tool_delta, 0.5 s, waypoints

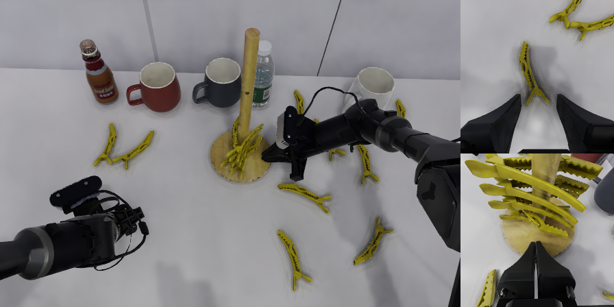R 95 672 413, -72 69 9, 9 -3 100, 0. L -223 676 254, -22 88 42, 87 -1 49, 54. Camera 695, 2 85 53, 100 -2 0

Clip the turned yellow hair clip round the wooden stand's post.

R486496508502497503500 L507502485499500503446
